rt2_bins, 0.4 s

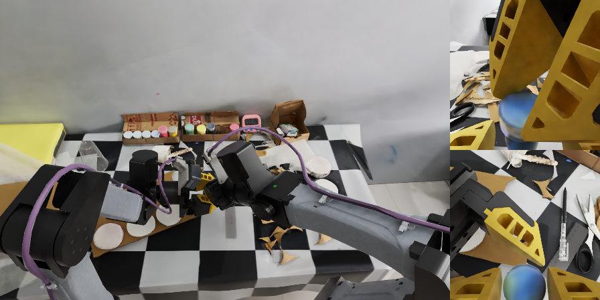R 282 -7 147, 61 41 -68, 56 -83 1, 27. L 278 -2 118, 3 -99 -14, -100 -3 2, 43. Camera -110 2 723, 66 -5 -75, -7 -100 0

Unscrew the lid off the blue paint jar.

0 128 128 128 128 128 128 212 129 128 128 128 128 128 137
